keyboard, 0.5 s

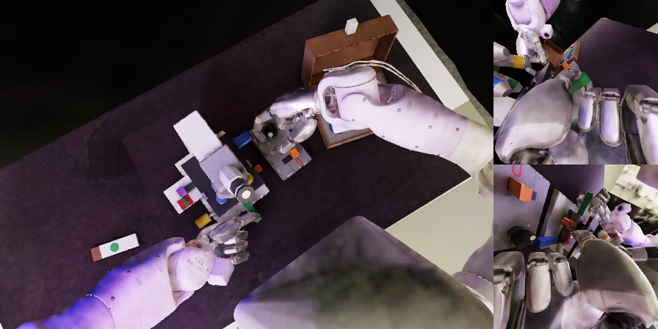R 50 830 218, -36 71 -60, 54 -37 -76, 32, tips -57 -74 198, -51 -111 196, -28 -76 100, -9 -79 93, 10 -87 83. L 22 880 60, 93 7 37, -2 99 -13, 20, tips -47 82 195, -47 111 195, -23 75 103, -3 77 97, 16 85 87. Camera 952, 0 98 20, 100 0 0

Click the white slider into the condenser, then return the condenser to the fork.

R> z2 L> a5 w6 x15
